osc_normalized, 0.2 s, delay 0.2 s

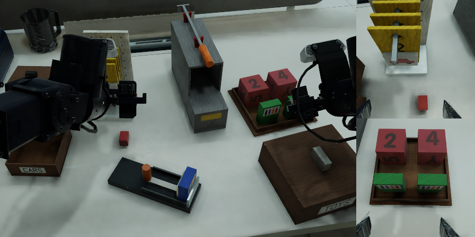R 417 -261 121, 69 12 -71, 17 -99 -1, 59. L 455 120 142, 74 -12 -66, -16 -99 0, 64. Camera -37 54 602, 67 -10 -73, -14 -99 0

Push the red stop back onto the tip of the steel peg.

[0.000, 0.000, 0.000, 0.000, 0.000, 0.000, -0.36, 0.022, -0.057, -0.230, 0.001, 0.000, 0.000, -0.45]
